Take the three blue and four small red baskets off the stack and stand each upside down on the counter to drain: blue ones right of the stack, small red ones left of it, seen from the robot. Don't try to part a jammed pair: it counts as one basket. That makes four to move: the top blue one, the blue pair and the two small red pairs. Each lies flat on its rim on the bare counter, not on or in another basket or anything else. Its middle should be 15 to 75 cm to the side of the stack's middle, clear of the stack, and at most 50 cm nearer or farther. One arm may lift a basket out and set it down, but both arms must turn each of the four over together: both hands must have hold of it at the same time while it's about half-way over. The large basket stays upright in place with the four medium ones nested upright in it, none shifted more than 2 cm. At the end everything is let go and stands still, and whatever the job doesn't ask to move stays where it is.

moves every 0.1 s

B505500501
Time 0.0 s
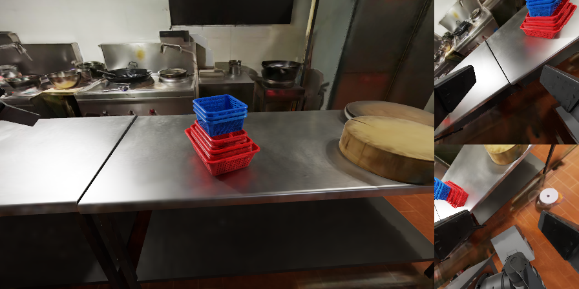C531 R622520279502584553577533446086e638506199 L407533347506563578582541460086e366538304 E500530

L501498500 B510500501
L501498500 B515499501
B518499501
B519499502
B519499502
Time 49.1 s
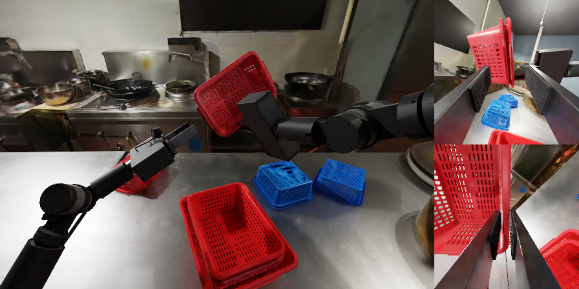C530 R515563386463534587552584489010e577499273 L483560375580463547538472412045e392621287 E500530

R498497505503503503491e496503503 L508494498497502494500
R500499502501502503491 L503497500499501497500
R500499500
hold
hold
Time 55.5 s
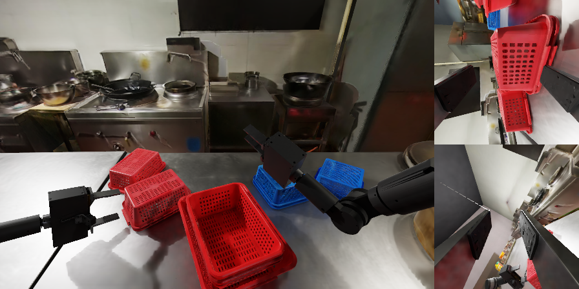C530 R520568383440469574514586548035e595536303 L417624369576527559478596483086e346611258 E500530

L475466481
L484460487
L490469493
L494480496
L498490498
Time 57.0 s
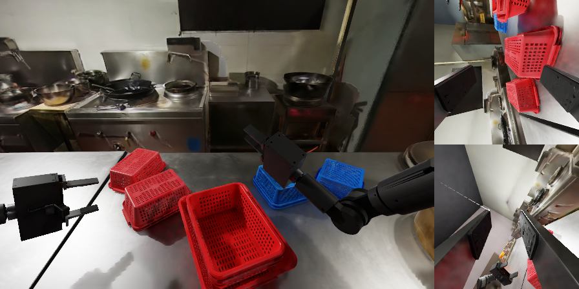C530 R520568383440469574514586548035e595536303 L410608364576527559479596483086e339603254 E500530

hold
hold
hold
hold
hold
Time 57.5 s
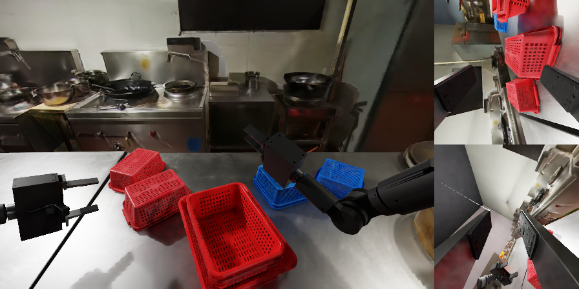C530 R520568383440469574514586548035e595536303 L410608364576527559479596483086e339603254 E500530

done
